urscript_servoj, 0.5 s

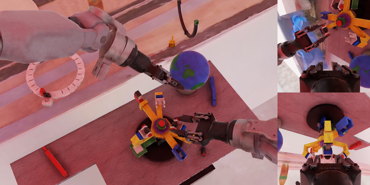R joints -5 29 -54 112 -124 19 25, 421 -20 77, 19 81 -56, -97 25 2, 38. L joints 128 61 -57 -87 45 -24 -41, 507 -11 154, -3 -80 -60, 58 47 -66, 24. Camera 99 29 882, 45 8 -89, 18 -98 0
servoj([-0.0911, 0.5134, -0.9468, 1.9590, -2.1638, 0.3274, 0.4417]) # right
rq_move(160) # right
servoj([2.2264, 1.0682, -1.0005, -1.5170, 0.7834, -0.4184, -0.7138]) # left
rq_move(194) # left

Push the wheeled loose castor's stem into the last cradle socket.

servoj([-0.0968, 0.5041, -0.9510, 1.9555, -2.1701, 0.3141, 0.4492]) # right
rq_move(255) # right
rq_move(193) # left
